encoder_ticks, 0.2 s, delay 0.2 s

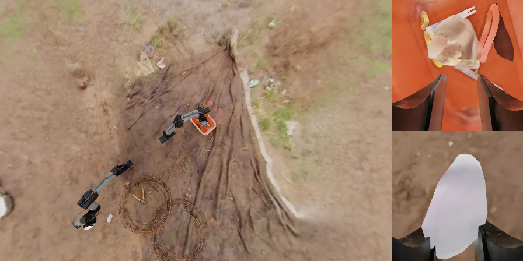R joints -64 146 88 42 1 21, 292 -889 115, 41 -88 -26, -89 -31 -34, 26. L joints 79 134 125 -78 28 97, 139 764 206, 47 -5 -88, -30 -95 -11, 32. Camera 384 466 1497, -16 12 -98, 61 79 0
1319,3706,3054,2531,2061,2287,26,2945,3574,3476,1155,2365,3155,32

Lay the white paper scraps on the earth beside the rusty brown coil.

1319,3835,3097,2610,2049,2256,0,2951,3578,3480,1104,2368,3164,32
